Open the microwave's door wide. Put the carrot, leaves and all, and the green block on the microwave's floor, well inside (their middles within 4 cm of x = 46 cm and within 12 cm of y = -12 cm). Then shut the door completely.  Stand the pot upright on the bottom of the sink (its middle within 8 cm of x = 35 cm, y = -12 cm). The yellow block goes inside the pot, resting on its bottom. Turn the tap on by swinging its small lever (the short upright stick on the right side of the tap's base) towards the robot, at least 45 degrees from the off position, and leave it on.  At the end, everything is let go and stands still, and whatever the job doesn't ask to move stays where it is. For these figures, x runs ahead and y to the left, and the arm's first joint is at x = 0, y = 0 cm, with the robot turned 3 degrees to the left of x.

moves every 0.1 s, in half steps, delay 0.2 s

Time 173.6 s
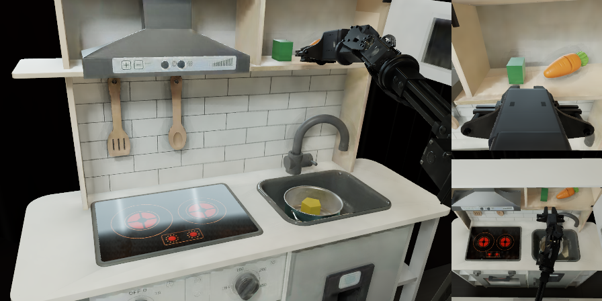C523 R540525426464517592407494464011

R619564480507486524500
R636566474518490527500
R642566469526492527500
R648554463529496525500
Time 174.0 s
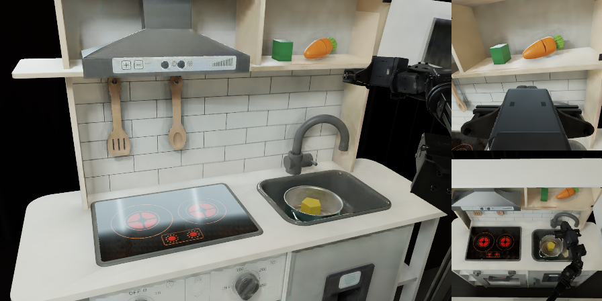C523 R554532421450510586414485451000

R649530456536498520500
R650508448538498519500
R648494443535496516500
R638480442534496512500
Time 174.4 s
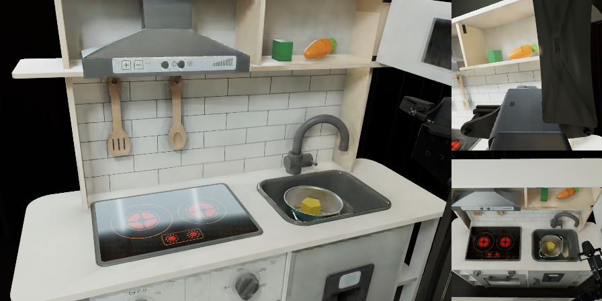C523 R582541412440477577424485437000

R633472442532496513500
R601462452524496510500
R577454462518498505500
R539436480513498502500
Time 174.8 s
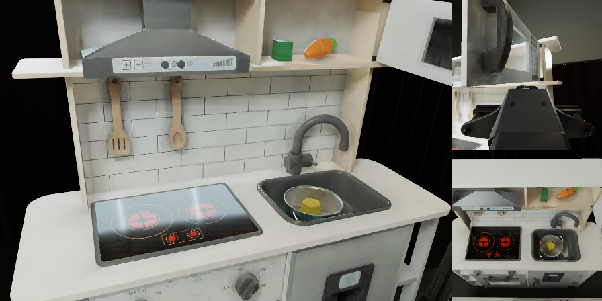C523 R605535403439456566429496430000

R516428493507498499500
R497438503
R491452508
R493476504
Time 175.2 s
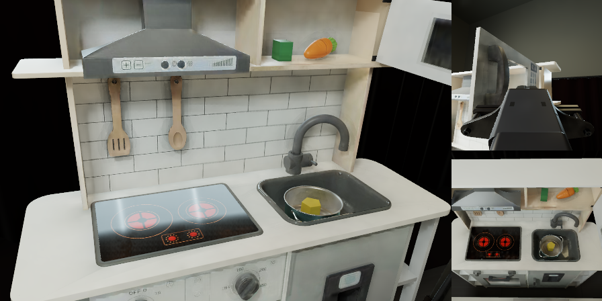C523 R614521398437450559431502428000

R497488497
R499494499
R500496500
R501496499
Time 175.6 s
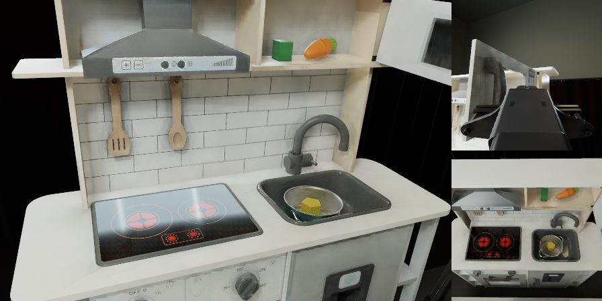C523 R614518399438450560430501429000

R499494499
R499496499
R500496497
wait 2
R489502488500502500500
R476504478501504499500
R447500462500508497500
R423500452499510496500
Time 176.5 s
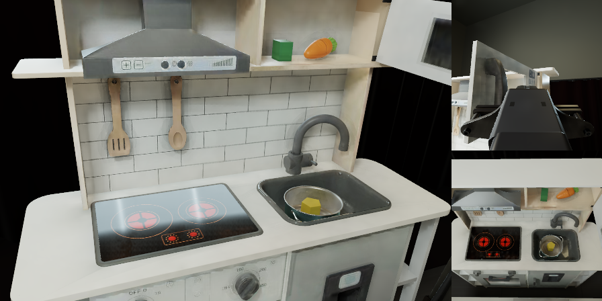C523 R613518398439449561430500429000

R393490453500510492500
R376488458499510490500
R366486468497512491500
R363486476499512490500
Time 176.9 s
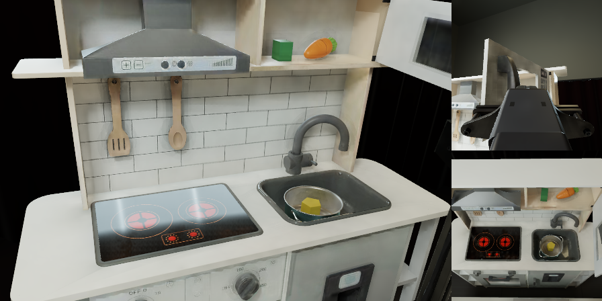C523 R598518390444448565425498434000

R360488490499510490500
R359490500499510490500
R364494512495506486500
R370496517488504481500
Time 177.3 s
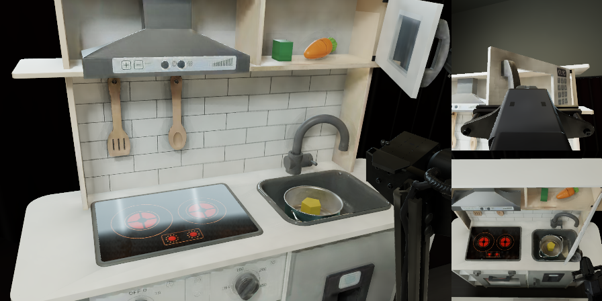C523 R575516388452451573417497444000

R385494522479502478500
R395490523472500477500
R410494534468500478500
R417498538468498478500
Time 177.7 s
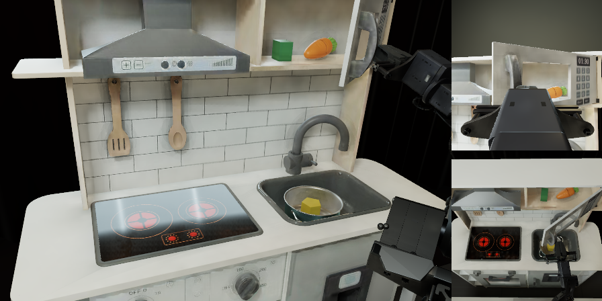C523 R554517394455468584412498452000

R428502541471498481500
R436502540476498484500
R440506544479498487500
R443508547480500485500
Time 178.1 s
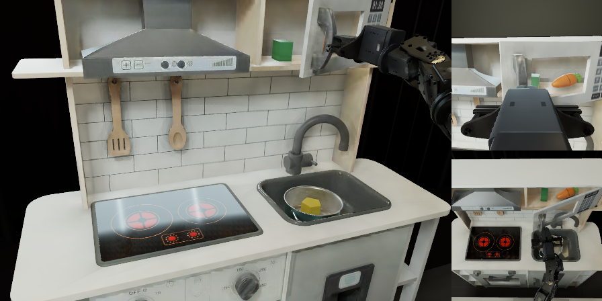C523 R540515401456493590410499456000

R445512553480502488500
R445514558480502488500
R452516554485502490500
R459516550487504490500
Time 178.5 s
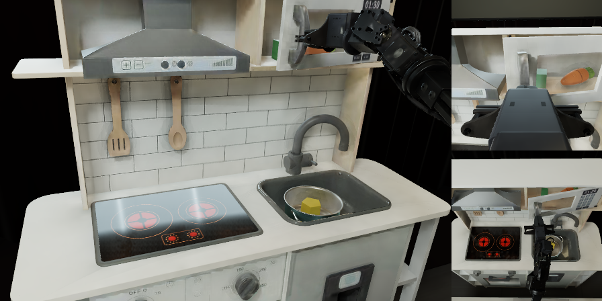C523 R532515409460508591408498460000

R471516539489504491500
R477516531490500493500
R488514520493500496500
R496514513496500496500
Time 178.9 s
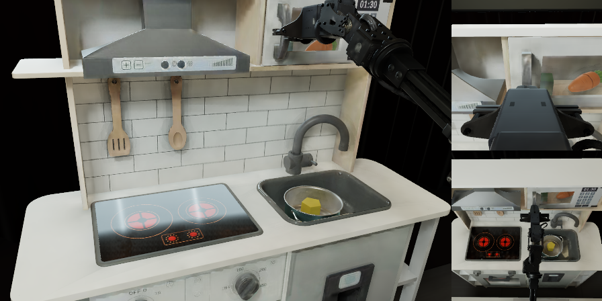C523 R525515417464513592407499463000

R498514507496500496500
R500510506
R498512507496502496500
R499510504
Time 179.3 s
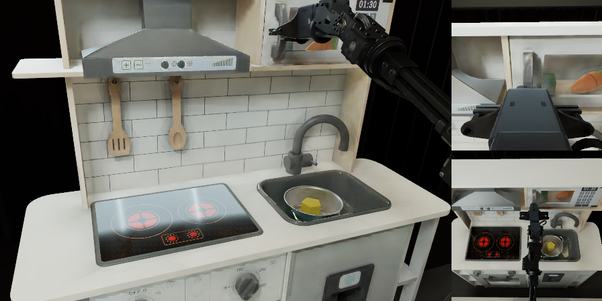C523 R525515419463515592407499463000

R499510504
R499510504
R497506503
hold
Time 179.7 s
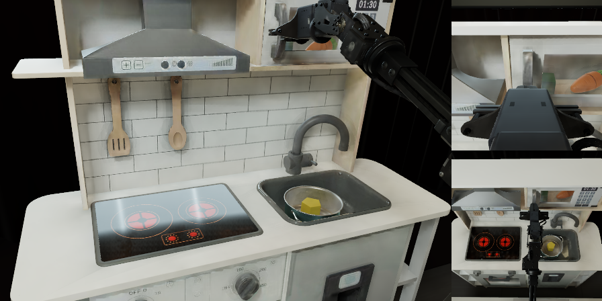C523 R525515419464515592407499464000

R500506503
R500504503
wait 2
R500504503
hold
R510496479500500500540
R522490457500500500540
R535468427504502501529
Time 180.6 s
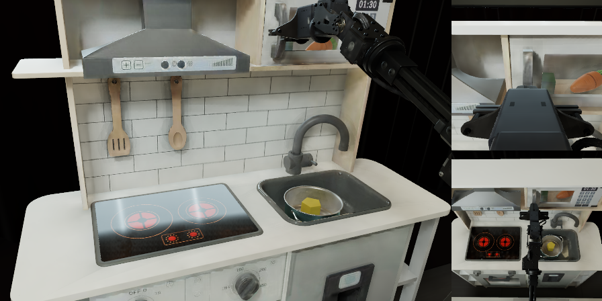C523 R525515419464515592407500464000

R543444406510502502509
R537440417511500503500
R527452441511500503500
R518470466508502503500
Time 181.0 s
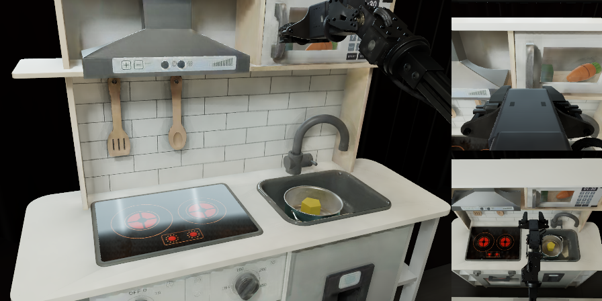C523 R528514408464519591407500463039

R510476479507500502500
R507482485
R507486485
R509486486506500500500
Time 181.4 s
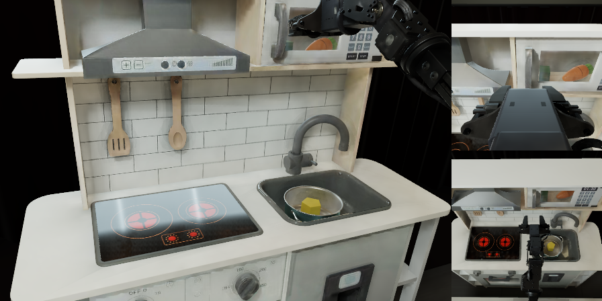C523 R530512404464518591407500463039

R507486487
R506486489
R503492492
R501496496
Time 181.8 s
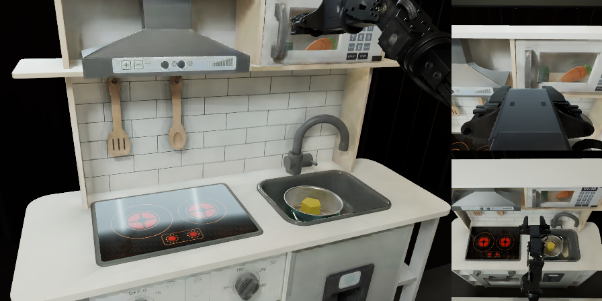C523 R530511403464517592407500463039

hold
hold
hold
hold
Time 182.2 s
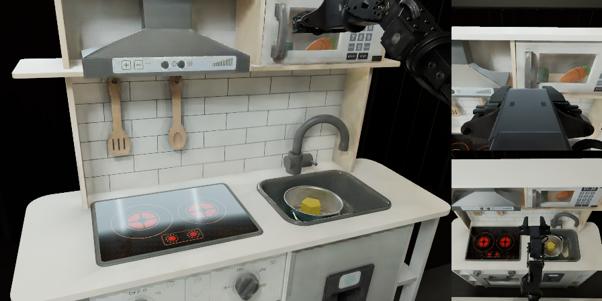C523 R531510403464517592407500463039

hold
hold
hold
hold
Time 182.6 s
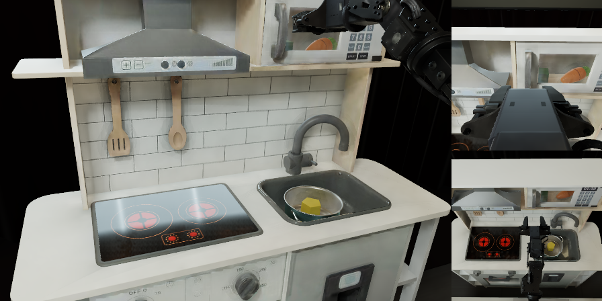C523 R531510403464517592407500463039

hold
hold
hold
hold
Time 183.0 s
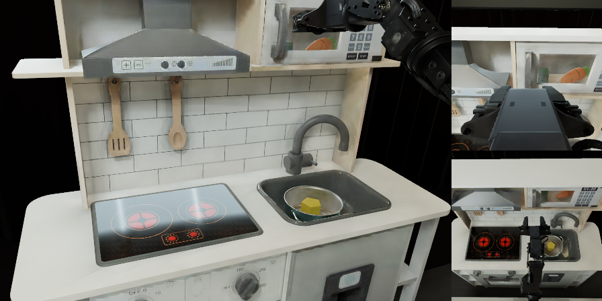C523 R531510403464516592407500463039

hold
hold
hold
hold
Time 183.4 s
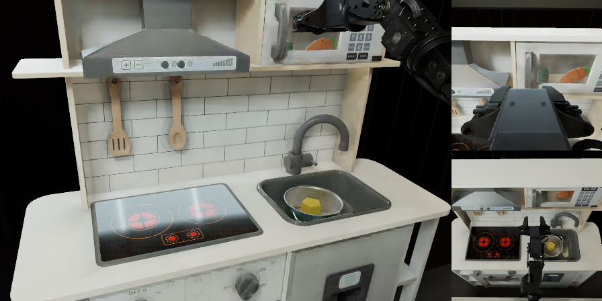C523 R531510403464516592407500463039

done
